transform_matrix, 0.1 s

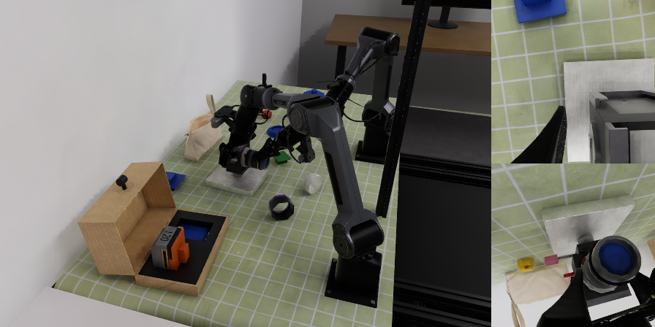R 296 -1 113, 73 12 -67, 8 96 26, 69. L 399 2 96, 42 -6 -90, -13 -99 1, 96. Camera 0 1059 745, 27 -81 -52, -95 -32 0
right matrix: -0.676 0.077 0.733 0.296 0.240 0.963 0.120 -0.001 -0.697 0.257 -0.670 0.113; gripper: 0.069
left matrix: 0.896 -0.130 0.425 0.399 -0.114 -0.992 -0.062 0.002 0.429 0.007 -0.903 0.096; gripper: 0.096

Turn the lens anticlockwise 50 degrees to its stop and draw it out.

right matrix: -0.674 0.087 0.733 0.308 0.238 0.966 0.104 -0.002 -0.699 0.245 -0.672 0.100
left matrix: 0.900 -0.135 0.415 0.399 -0.122 -0.991 -0.057 0.002 0.419 0.001 -0.908 0.086
